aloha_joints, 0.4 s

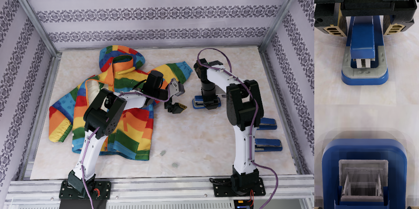R joints 14 125 95 -64 13 102, 393 -244 17, -2 -25 -97, -100 -5 4, 55. L joints -33 132 83 14 48 27, 385 -111 55, 2 -92 -39, -100 -3 2, 85. Camera -150 8 953, 49 1 -87, -2 -100 -1
[-0.570, 2.298, 1.450, 0.238, 0.846, 0.472, 0.89, 0.239, 2.184, 1.655, -1.115, 0.230, 1.773, 0.58]

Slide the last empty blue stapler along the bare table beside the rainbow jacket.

[-0.570, 2.298, 1.450, 0.239, 0.846, 0.472, 0.89, 0.235, 2.129, 1.612, -1.116, 0.258, 1.805, 0.42]
